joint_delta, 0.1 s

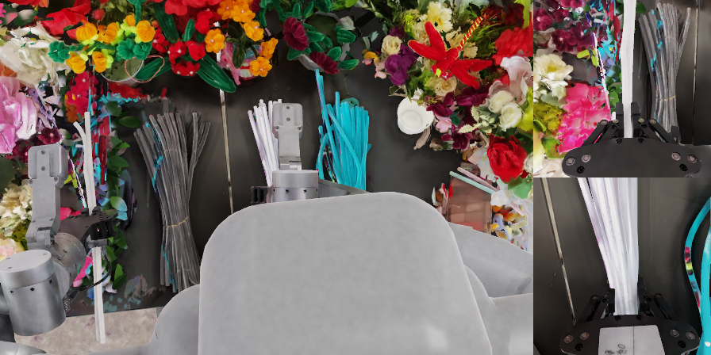R joints 11 12 -65 -82 85 19 -66, 273 4 33, 25 5 -97, -7 -99 -7, 21. L joints 47 30 -5 -130 -48 49 18, 238 267 179, 48 -10 -87, 1 -99 12, 7. Camera 34 44 1329, 20 -2 -98, -10 -100 0

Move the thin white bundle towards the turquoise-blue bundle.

R498507499518495496525479 L500500500500500500500493
